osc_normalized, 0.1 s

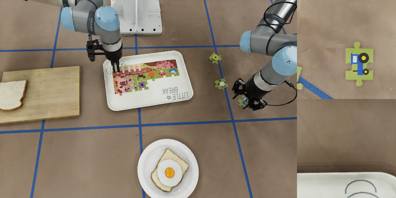R 332 -104 17, 0 -1 -100, -99 -10 0, 0. L 542 414 57, 0 0 -100, 84 55 0, 55. Camera 852 -40 828, -41 8 -91, 8 100 5

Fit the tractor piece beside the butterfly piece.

[0.000, 0.000, 0.000, 0.000, 0.000, 0.000, 1.00, -0.002, -0.002, -0.001, 0.006, 0.001, 0.000, -0.26]
